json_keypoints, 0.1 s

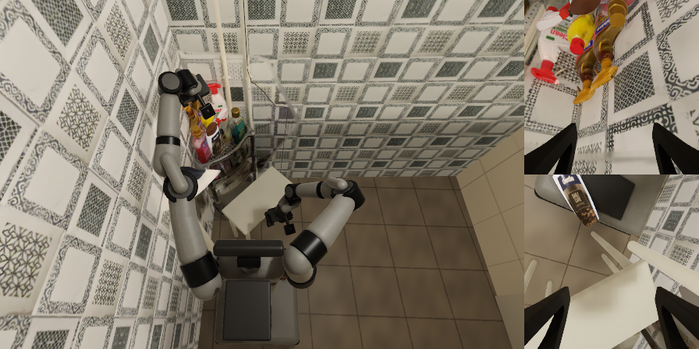R 240 -90 -1, -22 24 -95, -37 88 31, 69. L 552 228 490, 40 30 -86, -63 78 -2, 59. Camera -158 -35 1229, 47 0 -88, 0 -100 0
{"right": {"points": [265.9, -119.3, 112.7, 255.9, -129.2, -14.5, 223.2, -51.1, 13.1]}, "left": {"points": [503.5, 191.6, 593.9, 527.4, 258.6, 489.6, 576.6, 197.1, 491.1]}}

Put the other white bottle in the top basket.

{"right": {"points": [202.2, -161.2, 100.8, 158.4, -181.2, -17.9, 138.6, -98.2, 9.2]}, "left": {"points": [503.5, 191.7, 593.8, 527.1, 259.1, 489.4, 577.0, 196.5, 491.0]}}
